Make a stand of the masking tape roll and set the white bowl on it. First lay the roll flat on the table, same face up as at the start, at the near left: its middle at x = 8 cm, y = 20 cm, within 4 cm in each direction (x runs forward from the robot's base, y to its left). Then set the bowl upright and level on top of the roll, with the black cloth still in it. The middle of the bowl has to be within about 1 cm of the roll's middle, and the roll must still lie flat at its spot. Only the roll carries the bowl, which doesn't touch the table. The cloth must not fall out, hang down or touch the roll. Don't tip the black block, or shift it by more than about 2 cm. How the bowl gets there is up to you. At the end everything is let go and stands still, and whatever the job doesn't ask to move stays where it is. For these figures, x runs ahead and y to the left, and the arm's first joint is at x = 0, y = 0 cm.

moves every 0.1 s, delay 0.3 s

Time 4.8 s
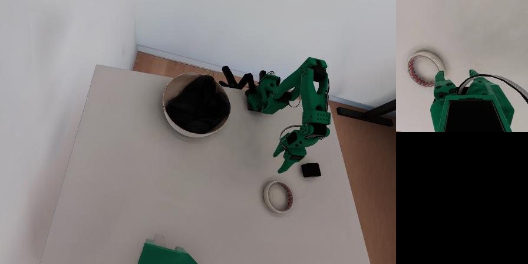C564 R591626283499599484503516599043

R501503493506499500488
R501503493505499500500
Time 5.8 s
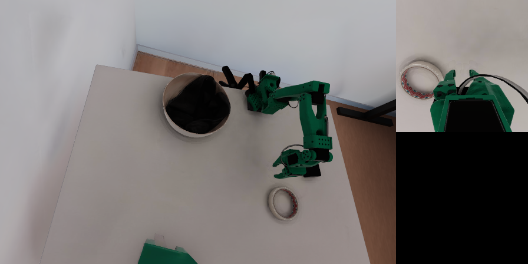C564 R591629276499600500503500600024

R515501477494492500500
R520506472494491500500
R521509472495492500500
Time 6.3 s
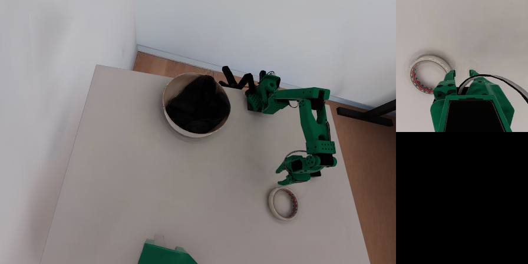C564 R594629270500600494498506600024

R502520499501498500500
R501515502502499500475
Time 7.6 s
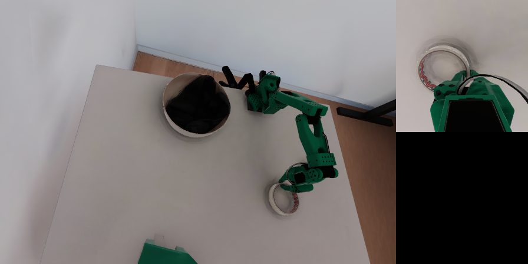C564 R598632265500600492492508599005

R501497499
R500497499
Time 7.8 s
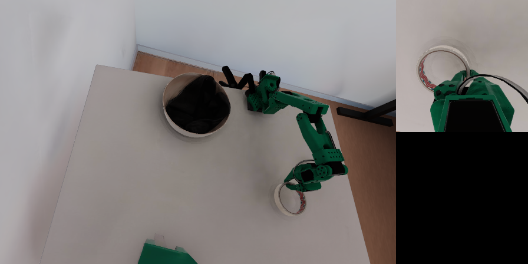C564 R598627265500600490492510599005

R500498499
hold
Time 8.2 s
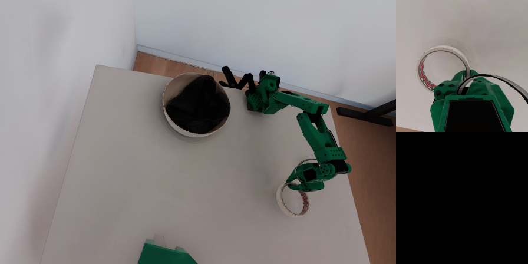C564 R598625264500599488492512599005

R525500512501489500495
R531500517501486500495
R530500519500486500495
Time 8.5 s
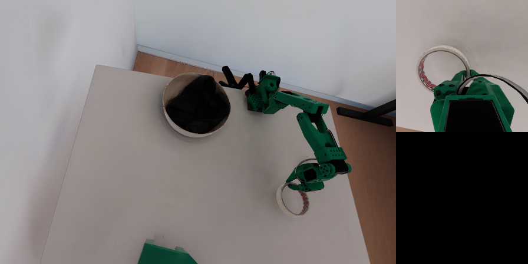C564 R599625265501599489491511599005

R524500517501489500495
R523499518500488500495
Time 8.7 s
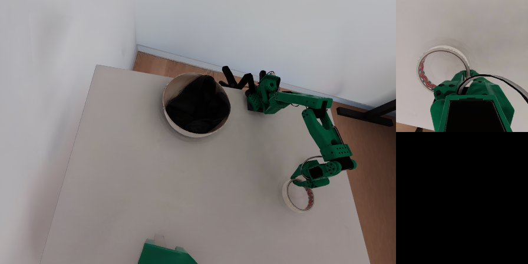C564 R604625268501600490482510598005

R525499522500486500495
R521499519501488500495
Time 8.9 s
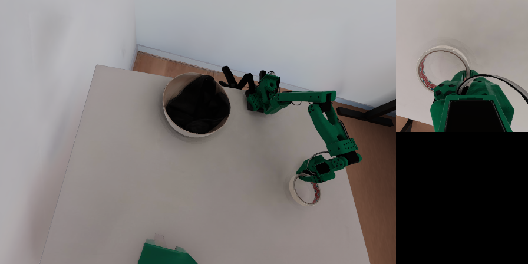C564 R610625272502600491473509596005

R519500520501488500495
R521501525501486501495
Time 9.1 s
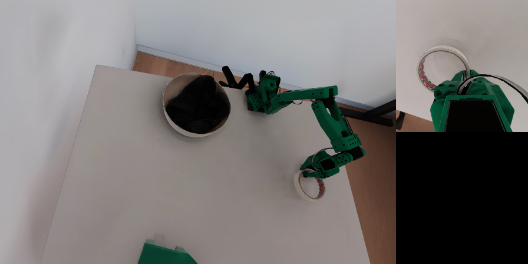C564 R615625276502600492465508593005

R517500521501488500495
R514499521500489500495
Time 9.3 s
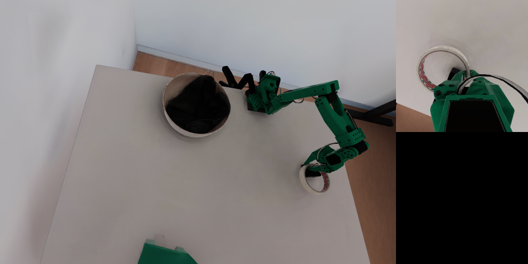C564 R619625280503600493457507590005

R516500528501486500495
R513500522500488500495
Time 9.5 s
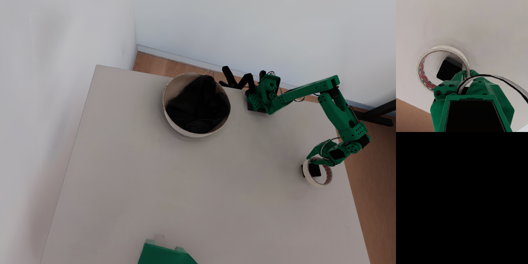C564 R623626285502600495448506585005

R511500522500488500495
R512501529501486501495
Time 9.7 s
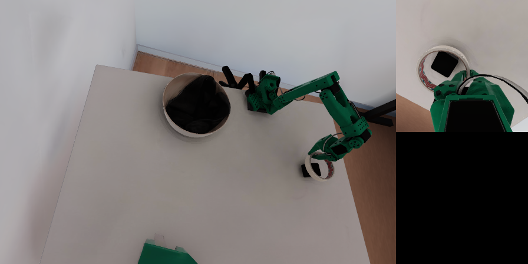C564 R625626288502600496443505582005

R509500522501489501495
R506500522500489500495
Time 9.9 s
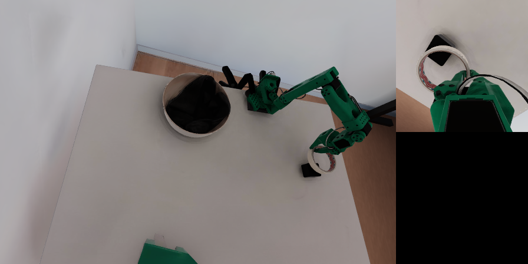C564 R628626293502600496435504576005

R506501530501485501495
R505500521500489501495
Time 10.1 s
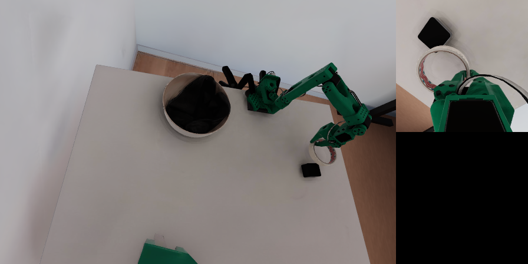C564 R631626300502600498427503568005

R502502519500490500495
R500505524500488501495
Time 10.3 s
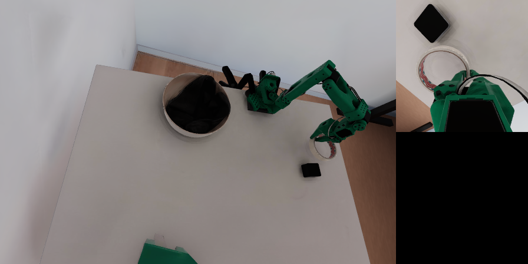C564 R632626305501600499421502561005

R501505521500489501495
R501509511500494500495
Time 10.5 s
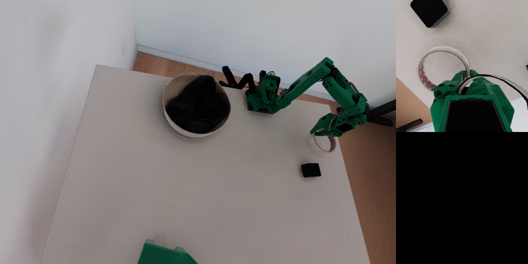C564 R633626309501600499416501555005

R500513505
R499513504500498500495
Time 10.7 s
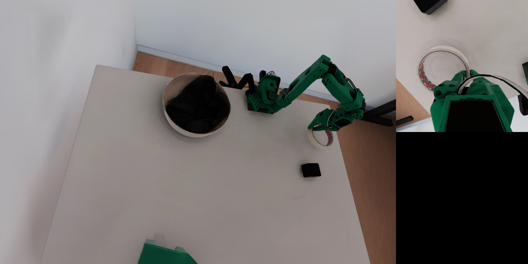C564 R633627314500600500412500547005

R499512503
R498510503
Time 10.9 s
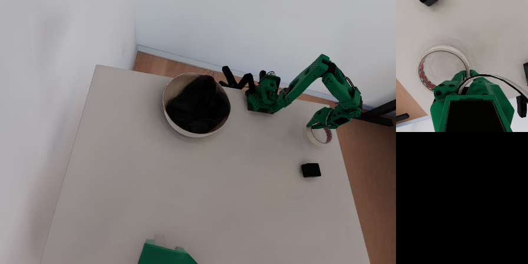C564 R633629316501600499410501544005

R498507503
R499507502
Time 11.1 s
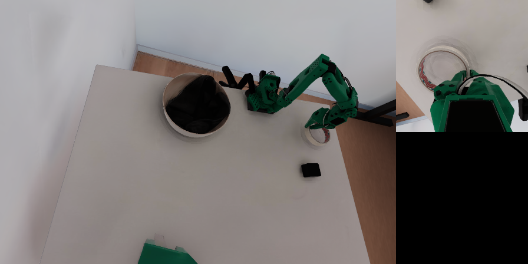C564 R634630316502600499410503543005

R500509500
R499509500
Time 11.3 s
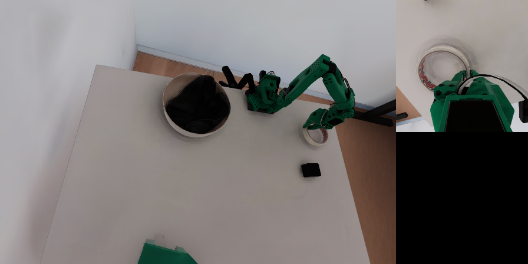C564 R633632316502600499410502543005

R498507501
R498504501501500501517
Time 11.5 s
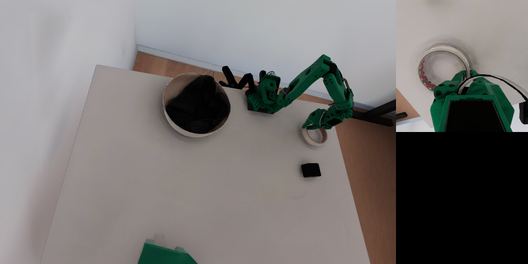C564 R634634317502600499409503542005

R499502500501500501517
R499501501500500501514
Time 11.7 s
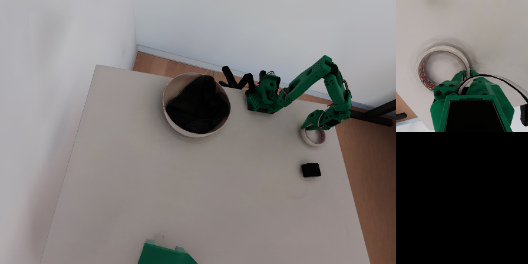C564 R633635317502600499409502542005

hold
hold
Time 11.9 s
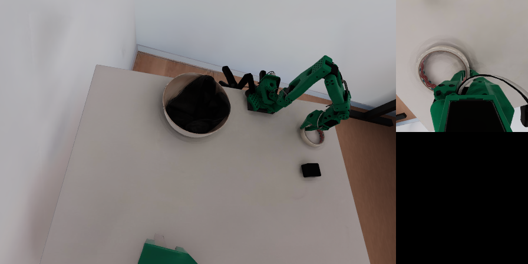C564 R633636317502600499409502542013

hold
hold
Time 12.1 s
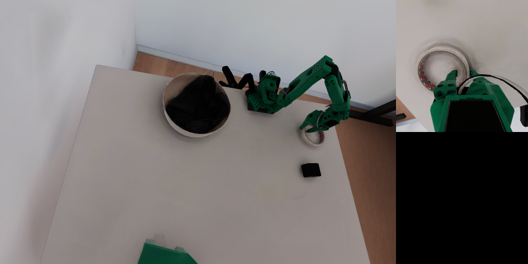C564 R633636317501600499409502542021

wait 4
R499486500499500499500
R498472500499500498500
R490469484498513495500
R482473469496524494500
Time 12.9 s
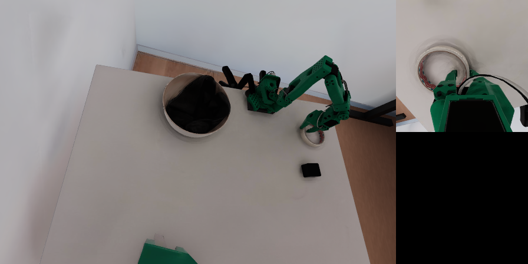C564 R633635317501600499409501542021

R471483463497532495500
R466490465497534496500
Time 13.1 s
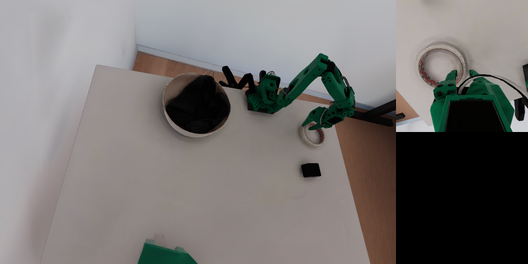C564 R631630317501600499410501544021

R461493470497534497500
R458494474497535498500
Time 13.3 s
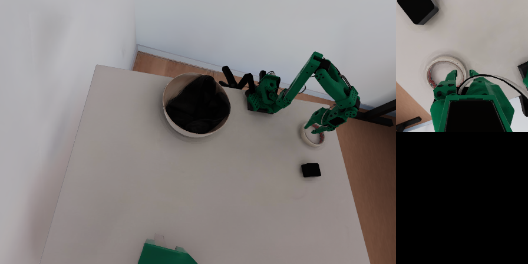C564 R627625310505600496419506559021

R455493480497535498500
R453494486497535498500
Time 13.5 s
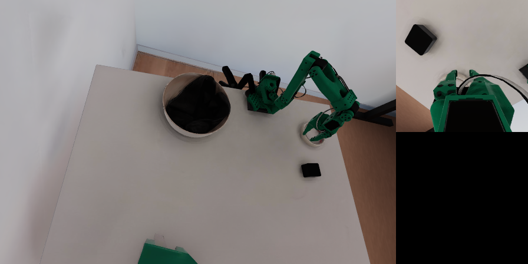C564 R621623303506599492435510576021

R453494492496536498500
R453494496496536499500
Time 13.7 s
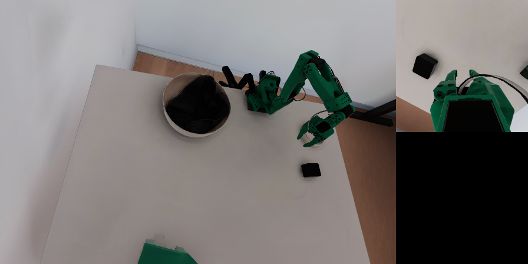C564 R612622298506599488456513589021

R453494502497535499500
R453494508497535500500
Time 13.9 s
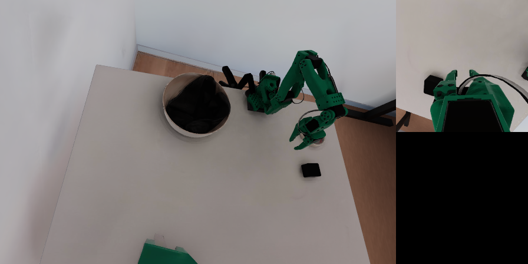C564 R602621295504599485479516596021

R456494513496535500500
R458494517496535500500
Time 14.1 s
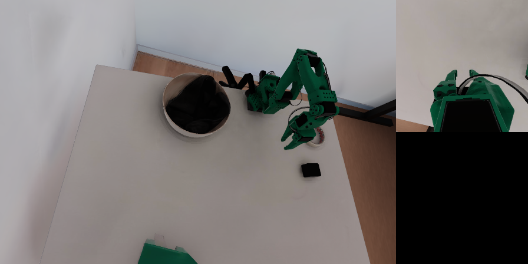C564 R593619294500598482503518598021

R461495522497535501500
R464495526497535501500
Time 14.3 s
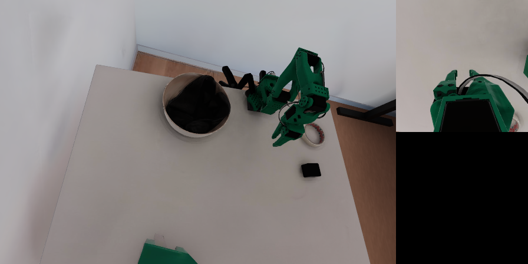C564 R584618296495598480526521594021

R468497530498535500505
R471498532498535500505
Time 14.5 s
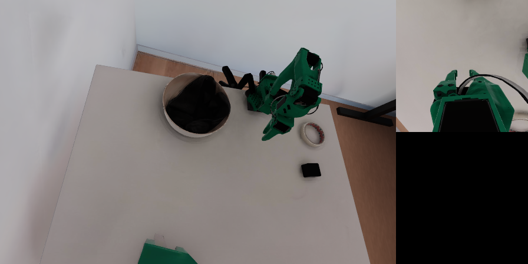C564 R575617300490597479548523585021

R475500534499535500500
R478501536499535500500
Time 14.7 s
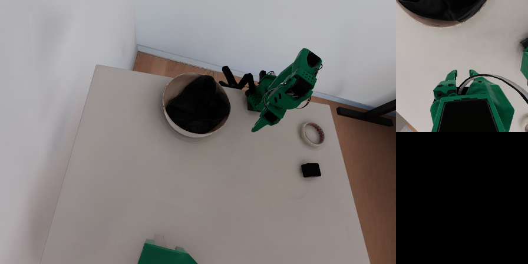C564 R568616305484597480567525570022

R484501536499533499500
R489501534499530500500
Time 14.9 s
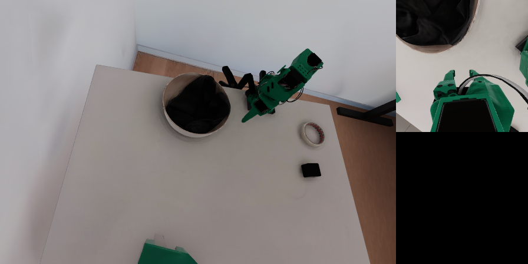C564 R562616311480596483582526552025

R495501520500517500500
R499500507500506500500
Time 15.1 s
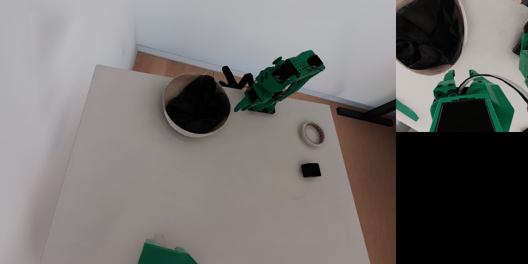C564 R559616317477596487590526536025

hold
hold
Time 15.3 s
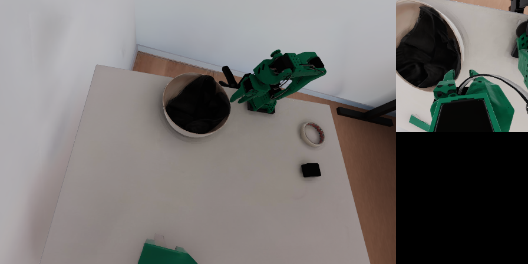C564 R556616324475596492595526515025

R497510501
R495519500
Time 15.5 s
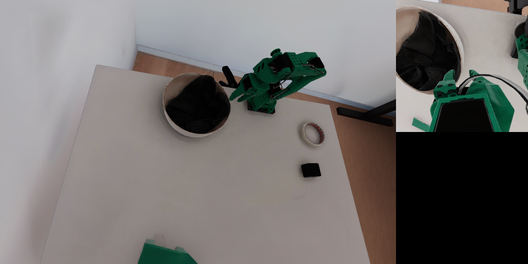C564 R556616325475596492596526513025

R494525499
R494527499
R495527499
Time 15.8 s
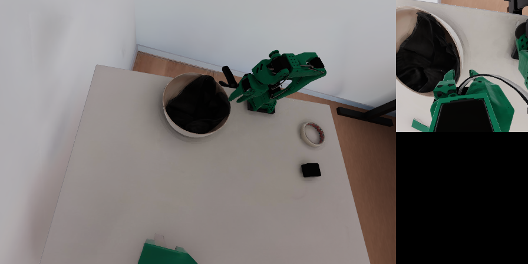C564 R555618325474596492596526512025

R495525500
R497514500501501498474
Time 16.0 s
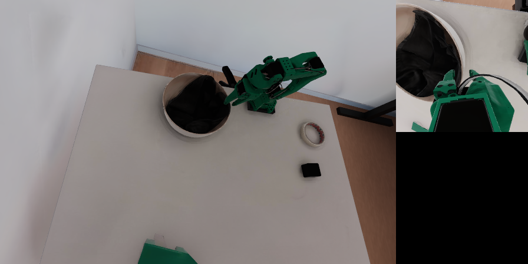C564 R553623324473596492595528512025

R500505501501501498474
R503503501501501498484
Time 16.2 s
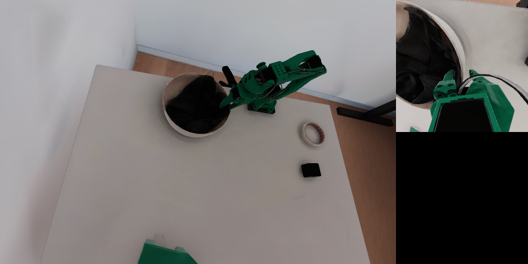C564 R552628324473596492595528512025

R504503502501501497488
R503503502501501497489
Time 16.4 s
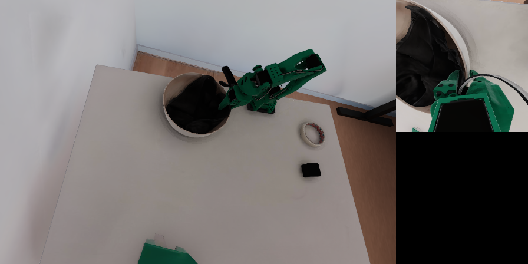C564 R550630324471595491595530511014

R503503501501500498489
R500494502500499503490
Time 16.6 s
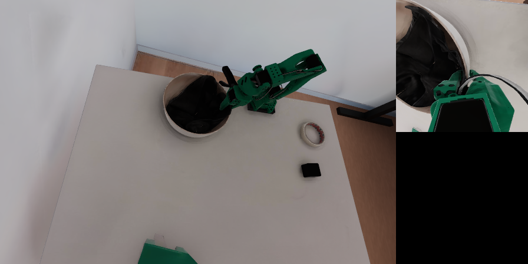C564 R550630324471595492595530511011

R497486503499498508490
R496477502499498510490
R493468500498497513490
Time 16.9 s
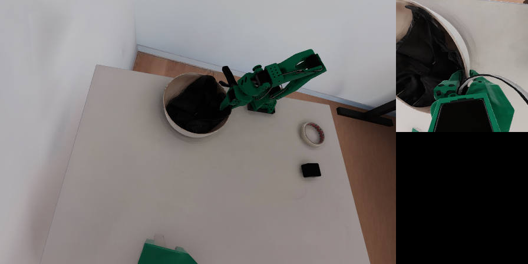C564 R550630324471595492595530511011

R489462498497498514490
R487459497497499514490
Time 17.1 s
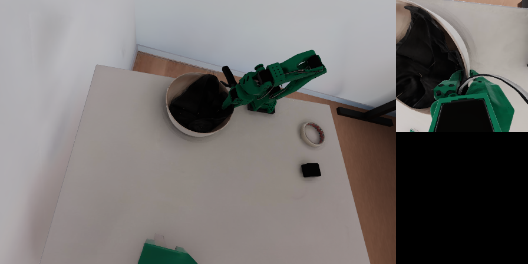C564 R552630325472596492595528511011

R485467497496499515490
R483474496496499517490
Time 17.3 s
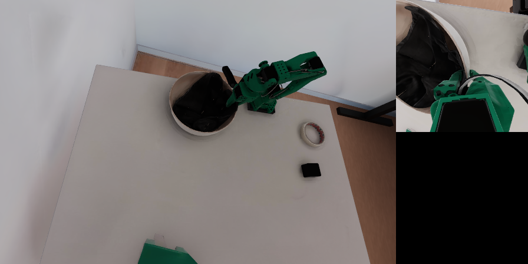C564 R555627326476597494596525513011

R484477496496499516490
R484477496496499516490
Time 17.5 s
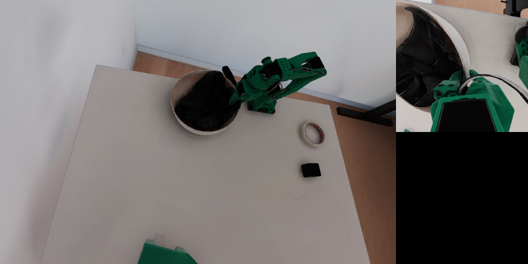C564 R556624326480598495597521513011

R483477496496500517490
R484477496496500516490
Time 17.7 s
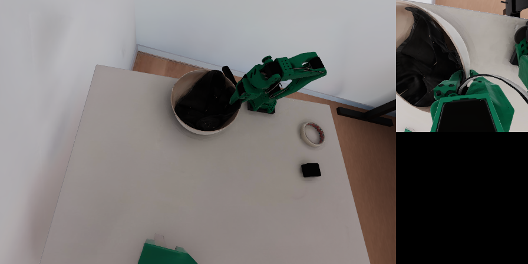C564 R556623326480598495597521513011

R486481496497499514490
R491488498498499509490
R496494499499500504490
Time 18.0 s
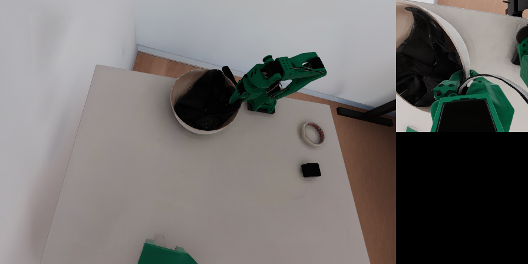C564 R556623326478597494596523513011

R498497499
R498497500
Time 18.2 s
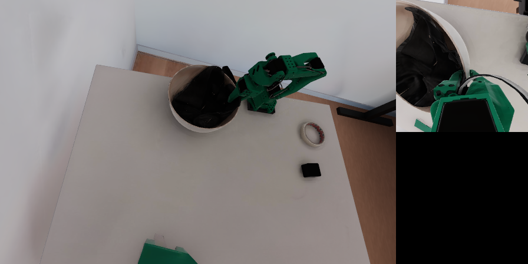C564 R553619325469595492594532513011

R499497500
hold
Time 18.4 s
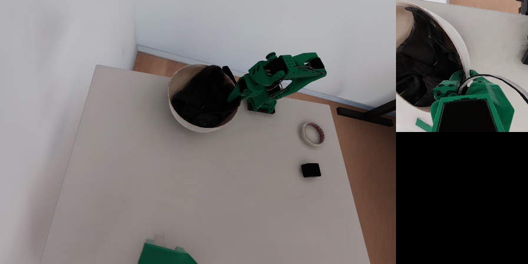C564 R552619325468594492593533514011

hold
hold
